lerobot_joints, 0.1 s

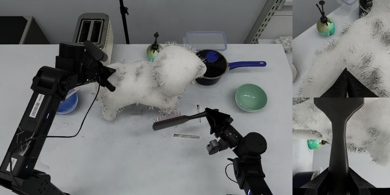R joints -2 54 20 34 -39 -92, 317 -212 180, 80 59 -2, 3 0 100, 23. L joints -14 99 110 -56 21 22, 424 121 282, 52 -52 -67, -72 -70 -1, 0. Camera 19 -19 895, 45 3 -89, 1 -100 -3
{"right_j1.pos": -2.1, "right_j2.pos": 53.7, "right_j3.pos": 19.8, "right_j4.pos": 34.5, "right_j5.pos": -38.7, "right_j6.pos": -92.0, "right_grip.pos": 26, "left_j1.pos": -14.0, "left_j2.pos": 99.3, "left_j3.pos": 109.8, "left_j4.pos": -55.7, "left_j5.pos": 21.2, "left_j6.pos": 21.9, "left_grip.pos": 0}

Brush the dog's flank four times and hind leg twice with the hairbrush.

{"right_j1.pos": -11.7, "right_j2.pos": 65.4, "right_j3.pos": 25.7, "right_j4.pos": 41.4, "right_j5.pos": -51.1, "right_j6.pos": -91.4, "right_grip.pos": 0, "left_j1.pos": -14.1, "left_j2.pos": 99.8, "left_j3.pos": 109.4, "left_j4.pos": -57.8, "left_j5.pos": 20.5, "left_j6.pos": 21.8, "left_grip.pos": 0}
